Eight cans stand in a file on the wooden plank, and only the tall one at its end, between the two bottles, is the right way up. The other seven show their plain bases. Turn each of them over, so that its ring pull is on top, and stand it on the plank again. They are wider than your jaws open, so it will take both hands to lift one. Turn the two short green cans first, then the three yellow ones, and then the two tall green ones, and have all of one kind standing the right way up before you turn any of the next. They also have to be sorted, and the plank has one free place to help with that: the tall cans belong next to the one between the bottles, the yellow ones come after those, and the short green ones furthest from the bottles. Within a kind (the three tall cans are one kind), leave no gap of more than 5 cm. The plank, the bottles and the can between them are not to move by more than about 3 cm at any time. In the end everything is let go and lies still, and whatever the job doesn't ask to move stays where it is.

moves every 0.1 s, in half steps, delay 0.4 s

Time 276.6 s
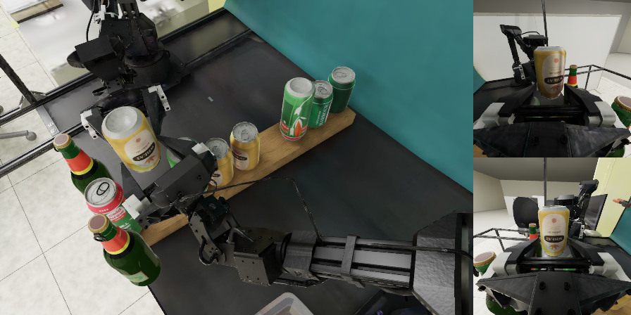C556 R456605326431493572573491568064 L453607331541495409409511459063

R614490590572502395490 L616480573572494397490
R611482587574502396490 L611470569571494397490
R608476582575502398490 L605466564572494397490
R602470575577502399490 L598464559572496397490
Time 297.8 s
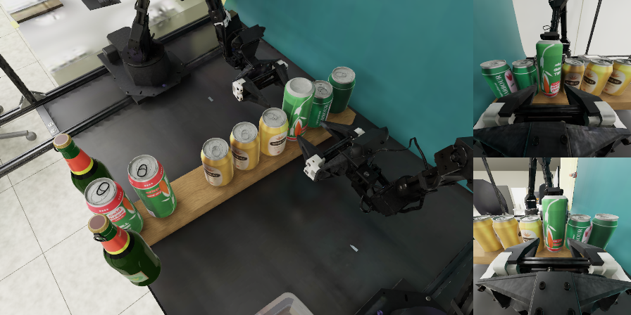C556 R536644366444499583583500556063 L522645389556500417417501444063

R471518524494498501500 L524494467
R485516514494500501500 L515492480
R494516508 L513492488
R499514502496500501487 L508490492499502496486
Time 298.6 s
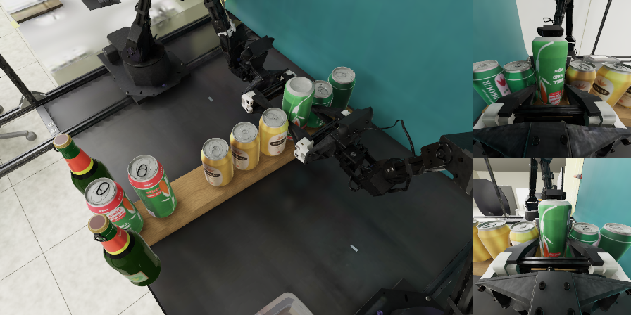C556 R530642376440499580580498560064 L527646380560502420420501440063

R498466500 L506442492
R498408500 L506386492
R498362499 L504336493496502493490
R496332499 L504310493496500491490
R498326499 L504302493498500490490
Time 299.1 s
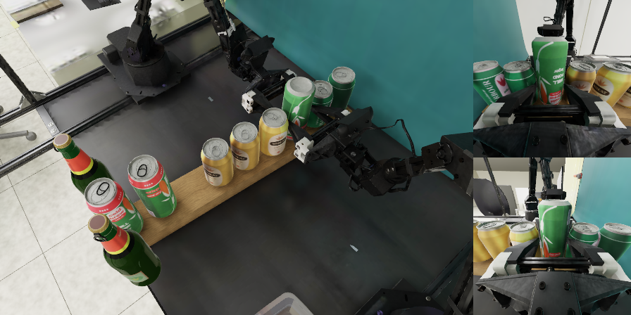C556 R530642376441499580580498559064 L527645380560503420420501440063

R491334496498500507490 L497310488493500496490
R486344493495500512490 L492320486490500501490
R466386480479500532490 L472362472474500521490
R449418470467500550490 L457396462462500539490
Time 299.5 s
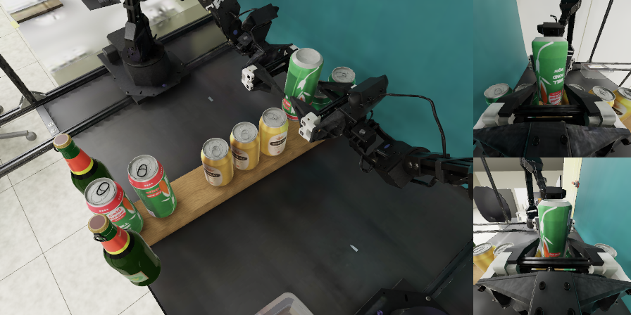C556 R531620376441501581581501559063 L528624380560504420420498440063

R426456455449502575490 L436430451444500564490
R410474447437502593490 L419452440432500582490
R395492436427500601490 L410468432426498596490
R391496431424498604490 L408476431423498601490
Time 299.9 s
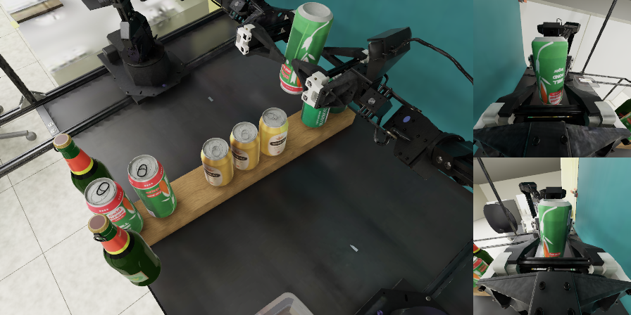C556 R528598374441501581580517558063 L524601377559504419421482441063

R389496430422498607490 L408480433423500602490
R389498430423496609490 L409484435424500604490
R388494428423496611490 L411484434426502604490
R388492428425496610490 L411482436426502604490
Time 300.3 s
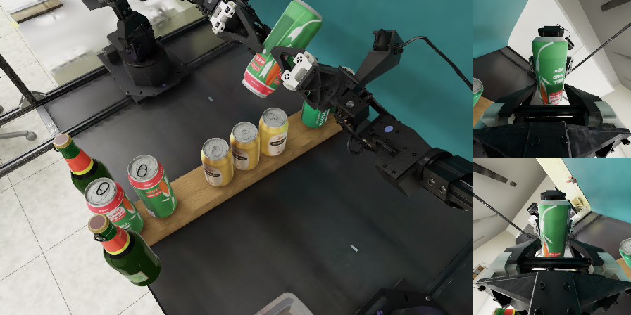C556 R515592366444499583553576537063 L510594368558502419448424461063

R393484429426498612490 L411484436426502604490
R394482432428498612490 L413484442426500606490
R399480435428500612490 L415486443426500606490
R403476436430502611490 L415486443428502605490
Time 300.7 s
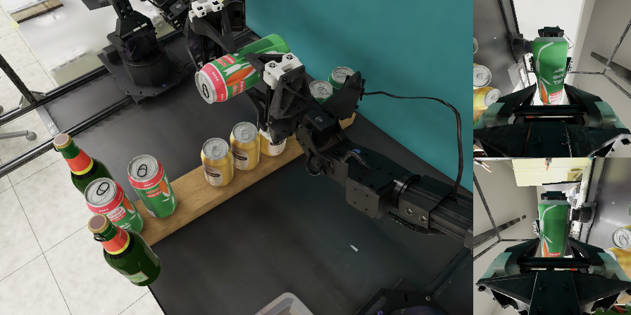C556 R499593355445501584491599493063 L493592357557502418511401505063

R412486440441500598490 L425496449435502593490
R422494448450500587490 L432508452444502580490
R443502463468502560490 L451516463461502556490
R458504474479500540490 L464520472474502536490
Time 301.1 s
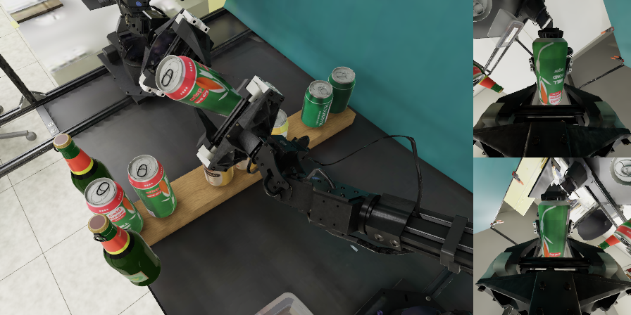C556 R483594344445503584434559454062 L479591347556501417567440544063

R476494486493500522490 L479510483488502516490
R484490494501500510490 L487504491495502505490
R489484497503500505490 L492502494
R489486499503500505490 L492500492
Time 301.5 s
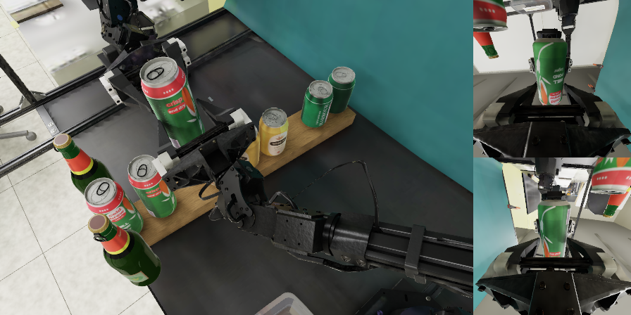C556 R472597336446503584417507445062 L469594341555501417583492555063

R487488497 L492500492
R487486497503498505490 L492502494
R489484499 L494498493
R491486498 L497500495
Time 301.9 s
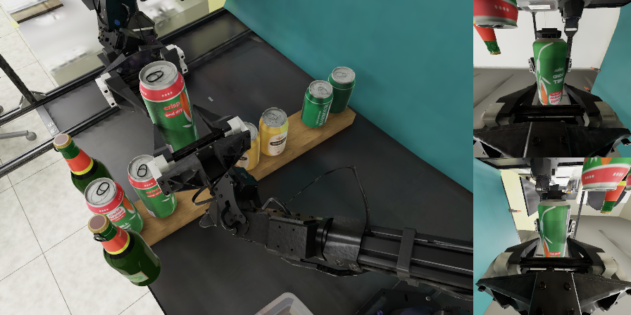C556 R471598335446503584416501446062 L468595340556501417583497556063

R494490500 L499500496
R496492501 L499502496
R496492501 L499502494
R498494500 L499504496
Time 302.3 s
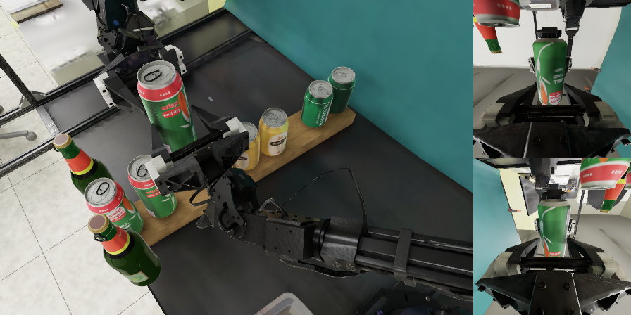C556 R470597335446502584416500446061 L467594340555500417583498555063

R496494501 L501504498
R498494500 L499504496
R498494500 L501504496
L501506496
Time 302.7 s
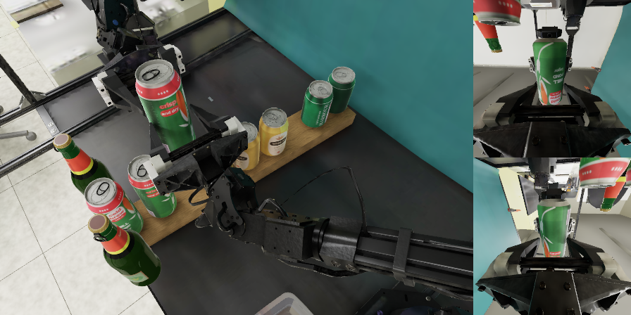C556 R470597335445501584416500445061 L467594340555499416584498555063

L501504498
L501504496
L501504496
L501504496
R500494500 L501506496
L501504496
R500496502 L503506495
L501504496
R500522498 L501526496
R501548496 L501548498
R502598493 L501596498
R507632494 L501632498
R509650494500500494490 L502650500
R511654493500500494490 L505652503
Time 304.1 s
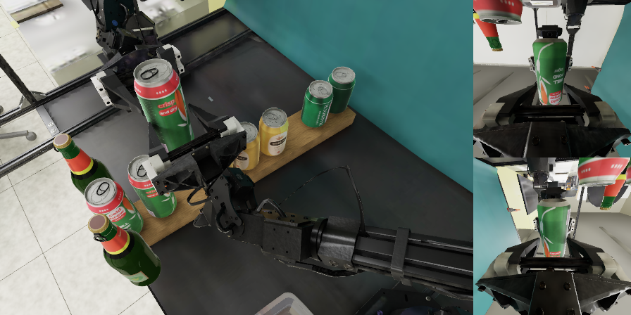C556 R469597335445500584416499445061 L466594340555498416584499555063

R511634495 L505638503
R511616495 L505618503
R514588497 L505590503
R514570497 L505572505
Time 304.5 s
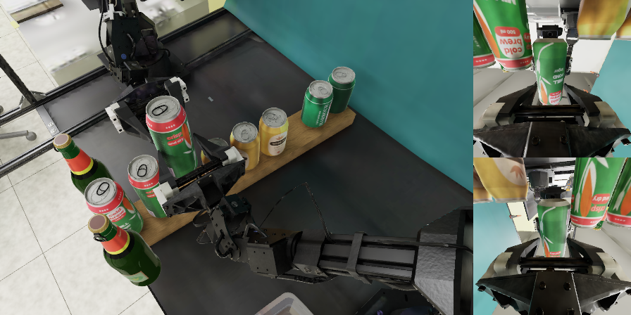C556 R469618334445500584416498445061 L465615339554498416584500554062

R514550497 L507552504
R514538497 L507538502
R514524497502502500506 L505528503500500502504
R513520495 L505524503
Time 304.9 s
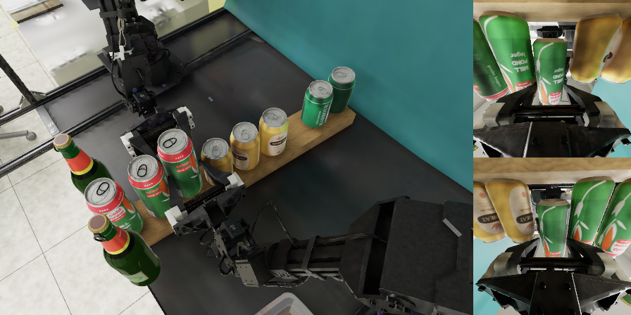C556 R469637334445501583417499445061 L465634339554499416584498554062

R514506490500500500514 L503510505502498501514
R516504490 L502506508
R524498479 L494500518
R532496473497504497500 L489490528
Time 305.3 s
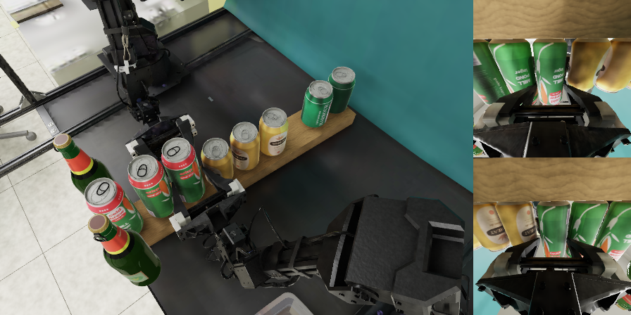C556 R469643334445500583417500445061 L466640340554498416584498554062

R550496446497502495500 L470480551
R562500426496502493500 L454474570
R561502431496502493500 L455474565
R557506448496504491500 L466478552
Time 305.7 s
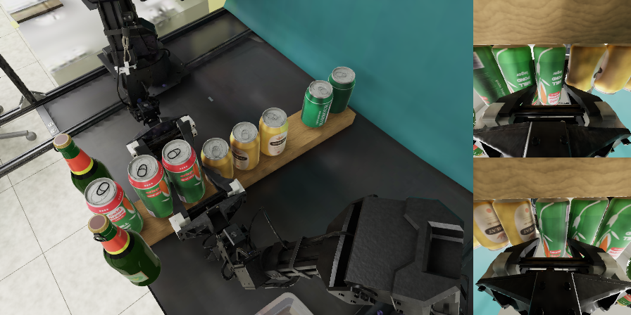C556 R469641333444498583417499444063 L465642341555501416584498555063

R547502475496506491500 L485474531
R538496488498506490500 L496470517
R532500496496506491500 L501476510
R528508495496504491500 L499484504
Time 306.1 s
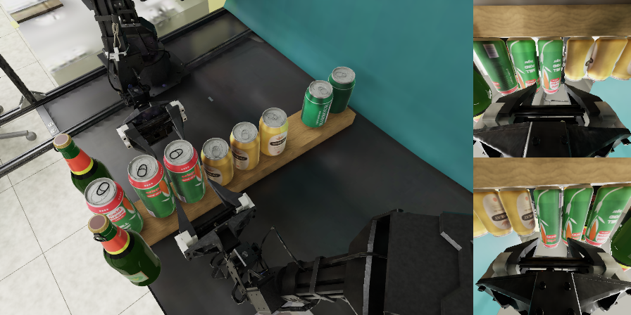C556 R474637323443496582418498443064 L458639351554501416584498554063

R528518495495504489500 L501490504
R528524495495504489500 L499494504
R528526497495504489500 L499494504
R528526497495504489500 L499496504
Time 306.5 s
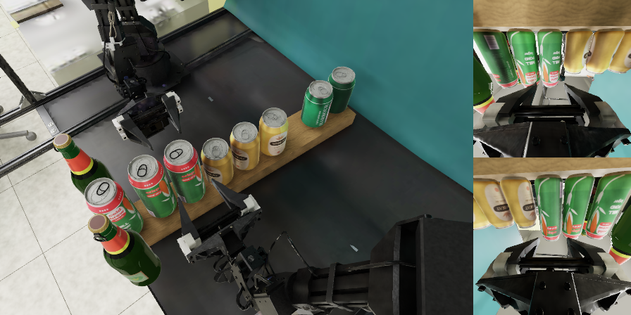C556 R475633321444496583417497444064 L457635353555501416584498555063

R528528497495504489500 L499496504
R528528497495504489500 L499496504
R520518497496502493500
R512510499
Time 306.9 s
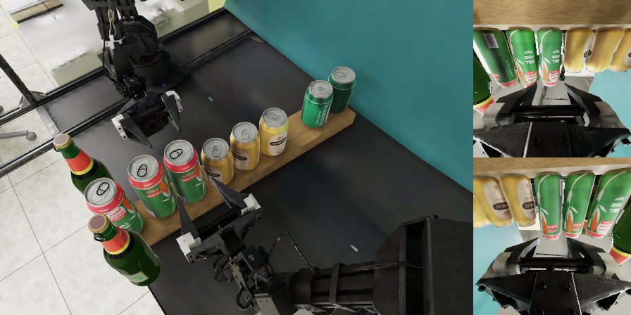C556 R476632321444496583417497444064 L457635353555501416584498555063

R506506499
R502504501
hold
hold
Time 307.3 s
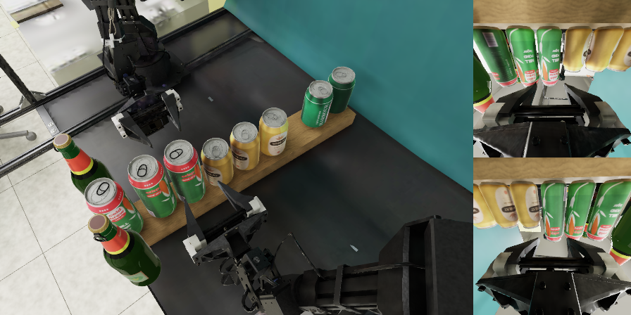C556 R478635320445499584416499445064 L457634354555500416583498555063

hold
hold
hold
hold
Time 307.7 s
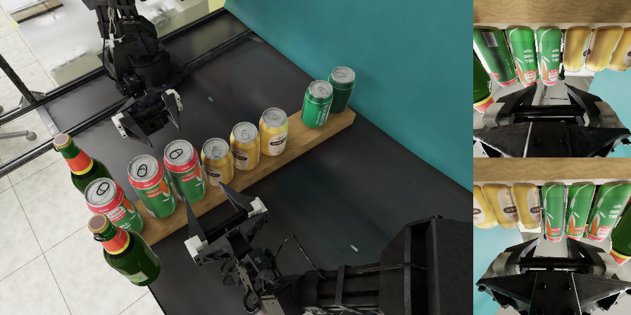C556 R479635320445500584416500445064 L457634354555501417583498555063

hold
hold
hold
hold
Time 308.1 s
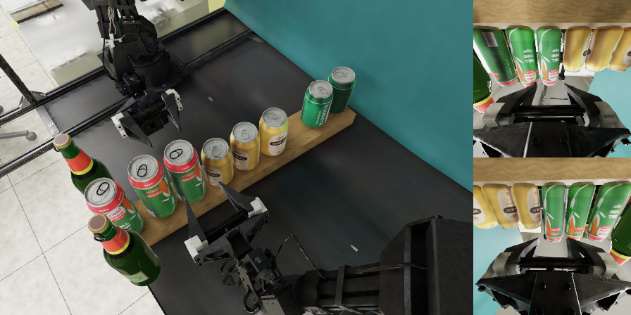C556 R479635320445500584416500445064 L457634354555501417583498555063

hold
hold
hold
hold
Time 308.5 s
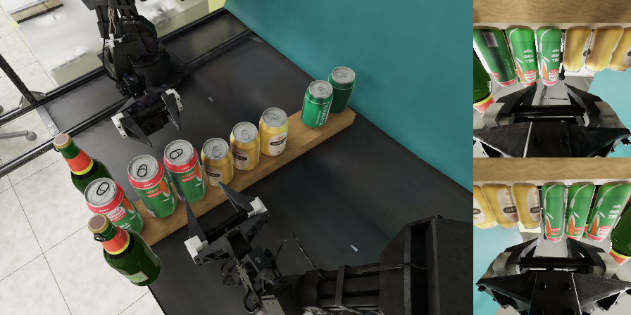C556 R479635320445500583417500445064 L457634354555501416583498555063

done
